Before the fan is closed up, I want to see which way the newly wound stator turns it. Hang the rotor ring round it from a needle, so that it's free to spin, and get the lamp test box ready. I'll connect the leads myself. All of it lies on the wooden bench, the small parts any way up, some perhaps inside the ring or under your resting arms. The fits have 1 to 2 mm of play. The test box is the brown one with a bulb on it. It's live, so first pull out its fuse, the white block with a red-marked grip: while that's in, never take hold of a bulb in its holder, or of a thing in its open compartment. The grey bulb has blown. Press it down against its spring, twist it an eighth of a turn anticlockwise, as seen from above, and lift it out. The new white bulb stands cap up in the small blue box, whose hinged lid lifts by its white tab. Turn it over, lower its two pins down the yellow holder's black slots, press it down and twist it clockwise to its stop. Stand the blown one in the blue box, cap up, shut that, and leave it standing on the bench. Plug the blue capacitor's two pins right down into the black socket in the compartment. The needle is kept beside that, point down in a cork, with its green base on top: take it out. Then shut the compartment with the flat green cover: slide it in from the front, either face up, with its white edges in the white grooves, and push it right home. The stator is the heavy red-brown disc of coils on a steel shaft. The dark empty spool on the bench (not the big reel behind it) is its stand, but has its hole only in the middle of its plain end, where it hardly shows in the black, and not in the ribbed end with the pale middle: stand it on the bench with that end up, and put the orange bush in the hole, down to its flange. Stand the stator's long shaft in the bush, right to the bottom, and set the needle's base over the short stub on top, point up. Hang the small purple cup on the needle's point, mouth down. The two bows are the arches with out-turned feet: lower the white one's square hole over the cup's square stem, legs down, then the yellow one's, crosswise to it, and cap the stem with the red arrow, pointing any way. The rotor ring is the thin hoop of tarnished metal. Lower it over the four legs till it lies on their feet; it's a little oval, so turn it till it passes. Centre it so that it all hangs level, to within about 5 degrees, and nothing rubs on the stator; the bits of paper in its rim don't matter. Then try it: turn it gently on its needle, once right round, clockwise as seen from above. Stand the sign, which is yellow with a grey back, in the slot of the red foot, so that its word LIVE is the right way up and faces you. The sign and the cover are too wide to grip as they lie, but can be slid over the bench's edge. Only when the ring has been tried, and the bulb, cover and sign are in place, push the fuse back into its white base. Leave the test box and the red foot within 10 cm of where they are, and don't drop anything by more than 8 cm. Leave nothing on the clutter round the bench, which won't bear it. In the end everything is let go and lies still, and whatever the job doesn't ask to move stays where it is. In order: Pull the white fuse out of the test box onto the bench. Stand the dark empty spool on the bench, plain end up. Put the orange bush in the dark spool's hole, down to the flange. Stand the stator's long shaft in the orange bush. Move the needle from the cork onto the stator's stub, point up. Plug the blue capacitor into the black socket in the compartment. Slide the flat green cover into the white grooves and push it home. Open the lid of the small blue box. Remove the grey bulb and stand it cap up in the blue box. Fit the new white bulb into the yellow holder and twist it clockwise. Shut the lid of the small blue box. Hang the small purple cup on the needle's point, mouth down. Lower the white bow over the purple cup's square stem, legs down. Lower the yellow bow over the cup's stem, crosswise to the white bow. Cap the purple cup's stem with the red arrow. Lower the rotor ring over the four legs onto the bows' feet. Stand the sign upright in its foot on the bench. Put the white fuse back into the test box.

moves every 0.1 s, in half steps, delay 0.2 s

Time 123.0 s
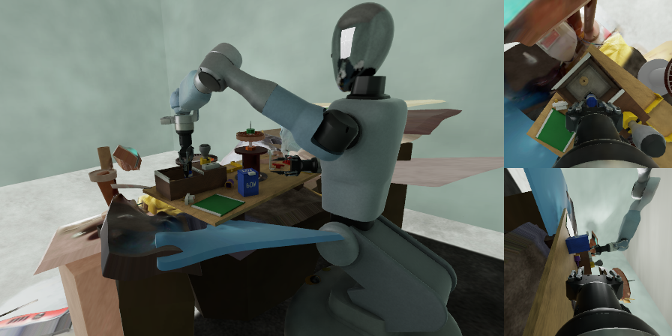C517 R518580538401502490496401517047e648531591 L434590518501600505512495599030e477490446

L503502494
L496502497
L496502497
L497502495
L499502494
L501502496
L502500498
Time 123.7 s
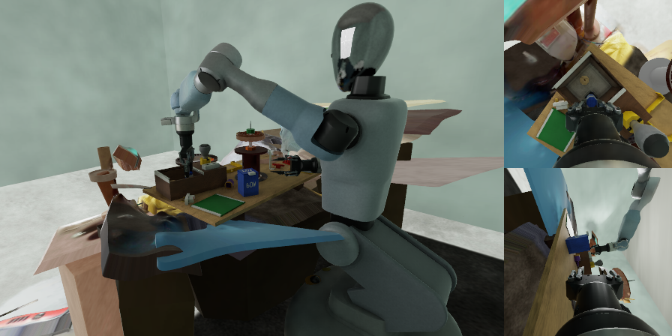C517 R518580538401502490496401517047e648531591 L435590517502600505512495599030e477490446

L504500499
L504500501
L504500503
L501500504
L497500504
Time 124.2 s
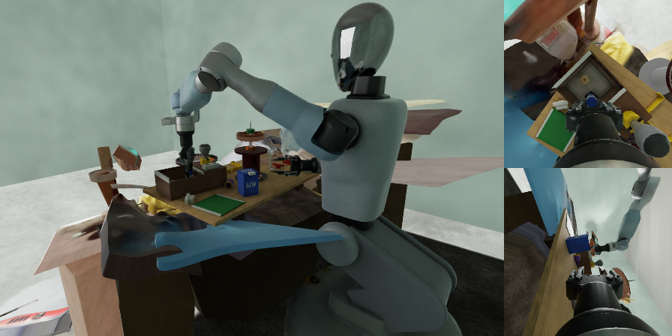C517 R518580538401502490496401517047e648531591 L435590518501600505512495599030e477490446

L495502503
L494500501
L496500499
L496500497
L497500493
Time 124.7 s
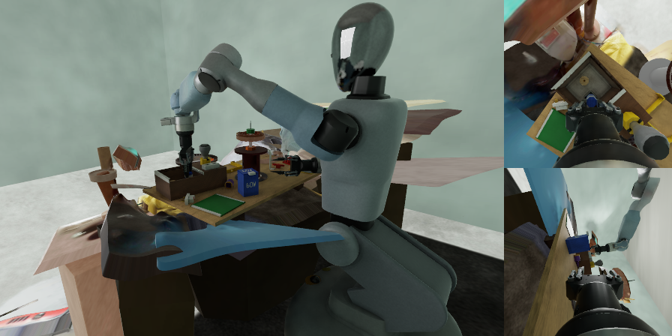C517 R518580538401502490496401517047e648531591 L435591518502600505512495599030e477490446

L499500492
L501500492
L503500492
L505500495
L507500497
L506502501
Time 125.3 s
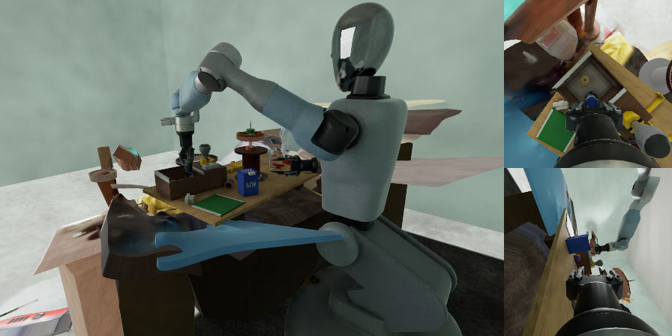C517 R518580538401502490496401517047e648531591 L435590517501600505512495599030e477490446

L506502503
L503502505
L499502506
L497502506
L493500503
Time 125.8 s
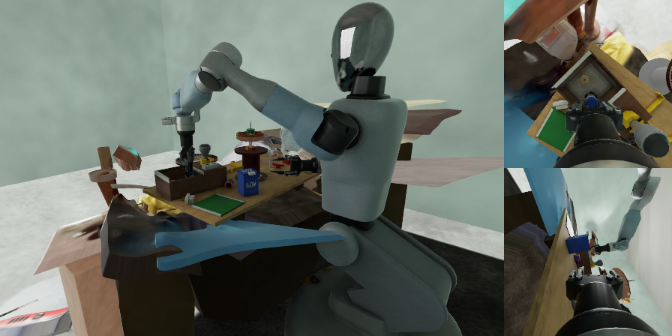C517 R518580538401502490496401517047e648531591 L435590518501600504512495599030e477490446

L498502500
L500502498
L502506498
L501508496
L500512498
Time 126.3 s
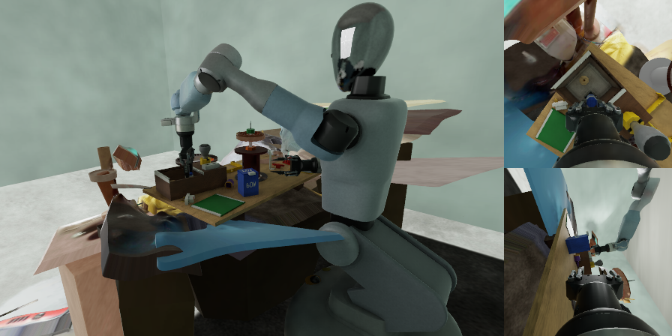C517 R518580538401502490496401517047e648531591 L435591518501600505512495599030e477491447

L498514498
L498514498
L500510498
L500508498
L500508498
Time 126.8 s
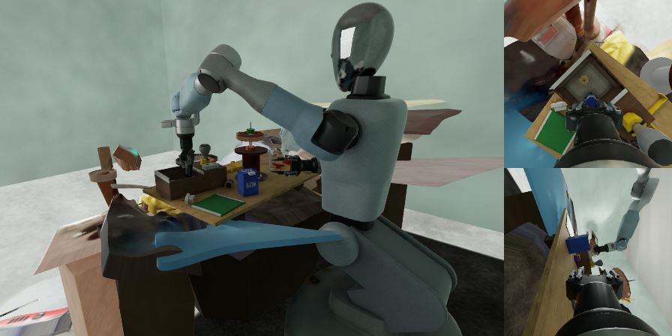C517 R518580538401502490496401517047e648531591 L435593518501600505512495599030e476491447

L500500500
hold
hold
hold
L500500500500500500514
L500500500500500500510
L500500500500500500509
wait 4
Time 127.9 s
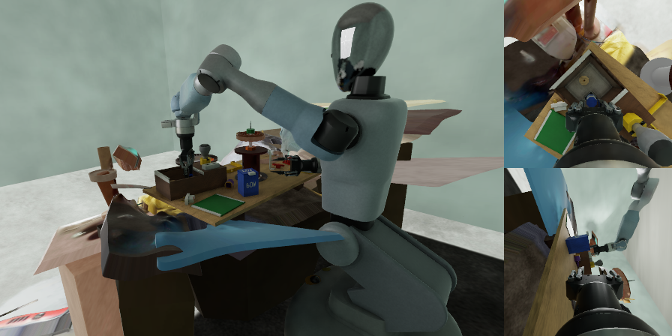C517 R518580538401502490496401517047e648531591 L435593517501600504512496599039e477490446

L500482500
L500462500
L499436504
L497422504
L497416506
L497416506
L505442497502484500531
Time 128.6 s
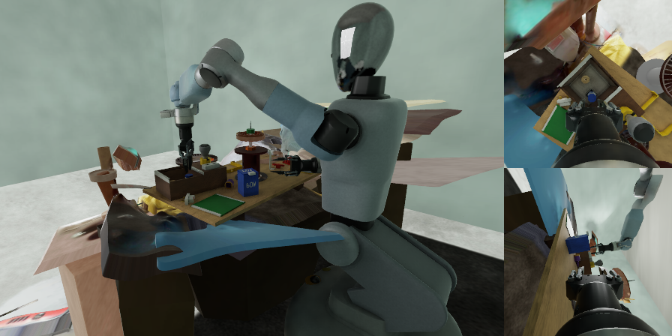C517 R518580538401502490496401517047e648531591 L435577517502600504512496599039e479486444

L509466485502470498531
L515490474501464496522e517470483
L514498470501462496506e521468486
L514500470498462498500
L515500472499462496500
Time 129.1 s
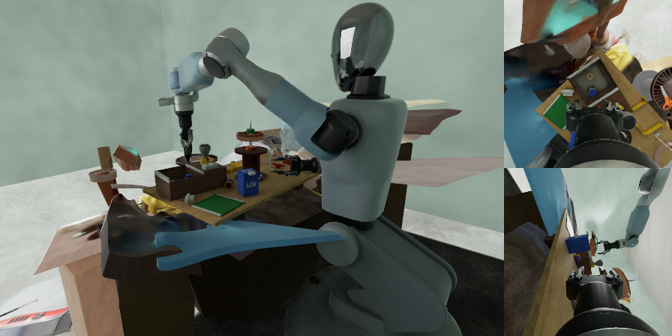C517 R518580538401502490496401517047e648531591 L439571514503600506483494598070e483480441

L517502473501462496500
L517502473501462496500e523468484
L519502475503464496500e529466487
L513502472500462500500
L517502473500462498500
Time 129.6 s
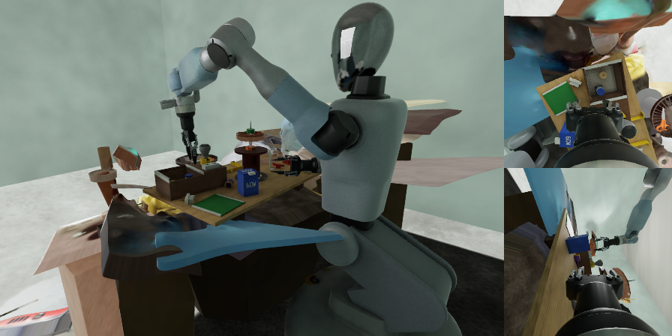C517 R518580538401502490496401517047e648531591 L444572509504600509453494588070e486475436

L520502477503464496500
L520504479505462497500
L520506479504462499500e521478475
L520508481504462499500e522478478
L516508479502462498500
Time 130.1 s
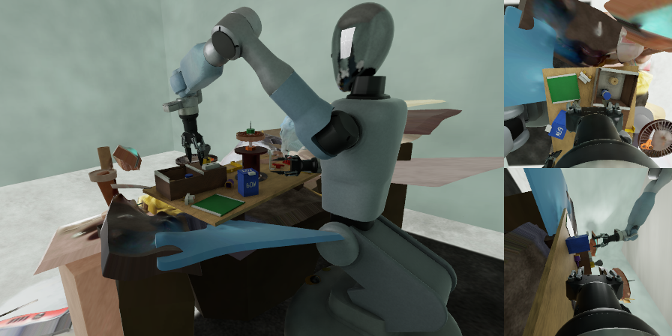C517 R518580538401502490496401517047e648531591 L449573505502599514422493562070e490470429

L516510481505464497500
L515512484505464497500
L515514484505462497500
L513516486504462499500
L511518486505462497500e521482494
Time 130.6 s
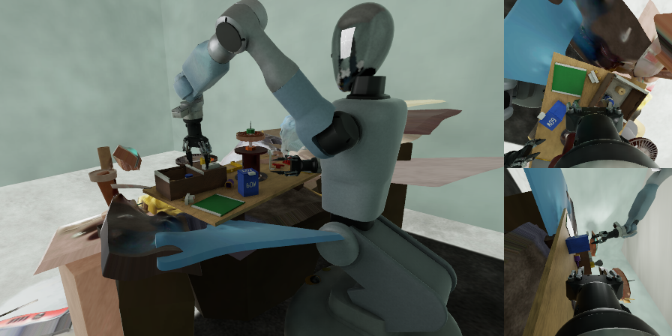C517 R518580538401502490496401517047e648531591 L453576503499598518405493531070e493467423

L511520486503464496500e529474507
L504520480500462498500
L505522485500462498500
L506522487500462498500e523480519
L506524489501462496500e532472534
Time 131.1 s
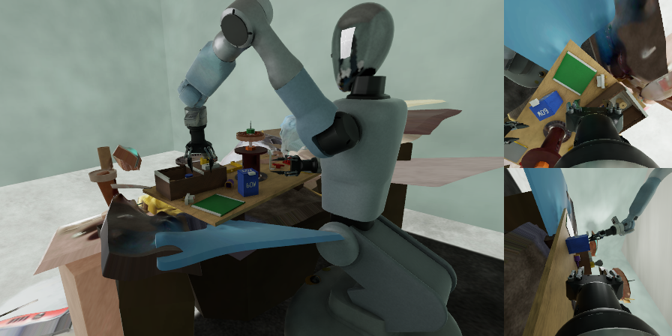C517 R518580538401502490496401517047e648531591 L454580502495598520400495499070e497465422

L499524486498462500500
L499526486498462500500
L504526491498464498500e533476553
L504526491498462498500e540474570
L496528487496462501500
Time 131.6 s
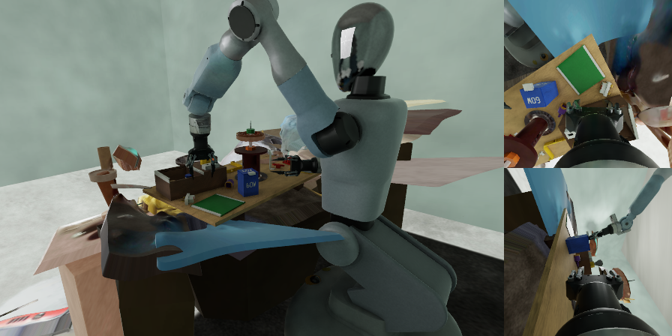C517 R518580538401502490496401517047e648531591 L455586502492598519407499464070e501461429

L498530487496462501500
L501530494496462501500
L501530496494462501500
L499530496494464501500e495508528
L496528497496466501500e482512509
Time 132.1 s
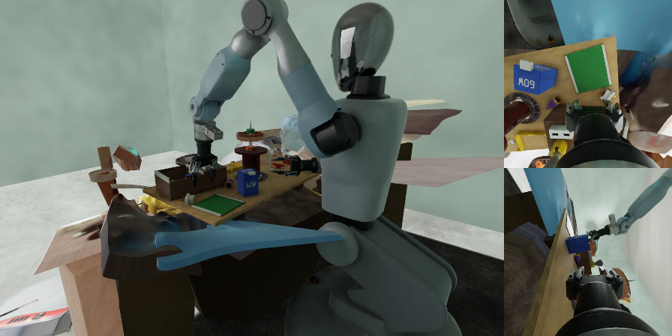C517 R518580538401502490496401517047e648531591 L453593502484598511428496431070e507459442

L504518503500480500500
L504516501500492500500
L502516500e471514478
L502518498498496500500e465518471
L504516503
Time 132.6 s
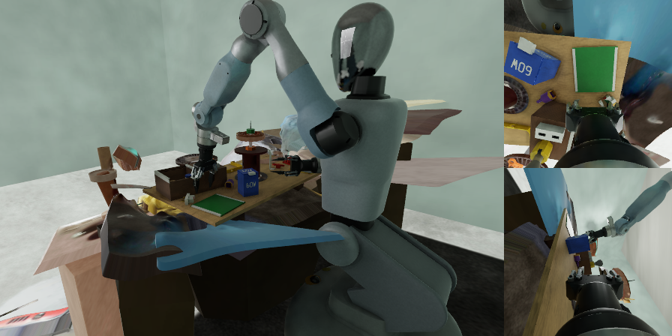C517 R518580538401502490496401517047e648531591 L452597502482598508438495421070e505460445

L503514505
L500514500500496500500
L500510500e477514480
L500506500e480510478
L501502504
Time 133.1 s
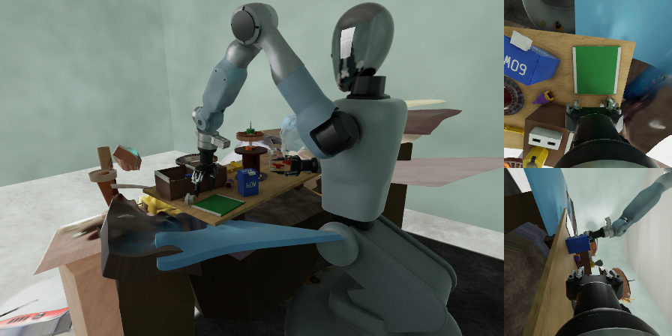C517 R518580538401502490496401517047e648531591 L453601502483598507441495420070e500463442

hold
hold
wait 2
L500504500
L502508500
L502512500
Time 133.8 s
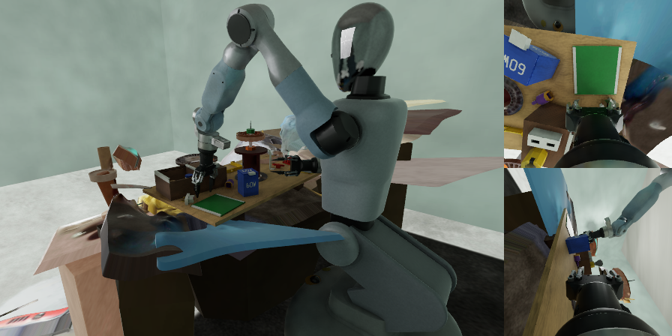C517 R518580538401502490496401517047e648531591 L453601503483598507441495420070e498465440

L504514499e483512491
L502512498e484512487
L504512501
L502514500
L502512498
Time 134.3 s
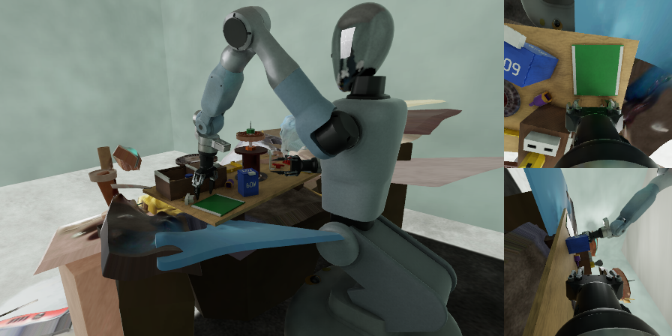C517 R518580538401502490496401517047e648531591 L453604503482598507440495420070e495466440

L502512498
L500500500
L500500500
hold
hold
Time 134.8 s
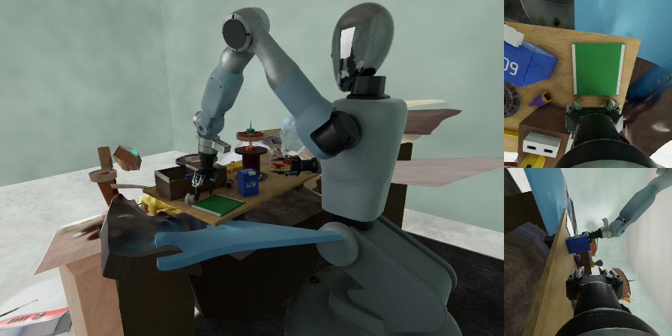C517 R518580538401502490496401517047e648531591 L453604503482598507440495420071e495467440

L505502497
L509502494
L514502490
L519502485
L522506482
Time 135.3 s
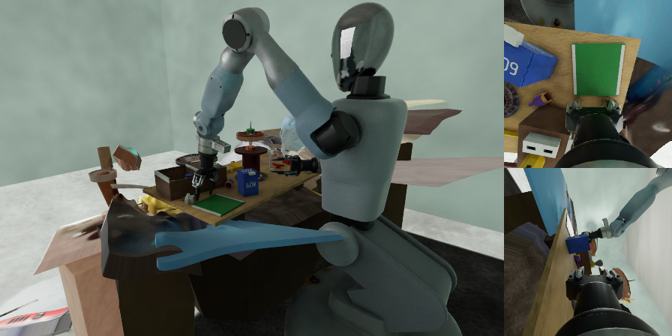C517 R518580538401502490496401517047e648531591 L454605503482598508440495420071e495466439

L524506480
L527504475e500496476
L529508473e500498476
L533508476
L535508474
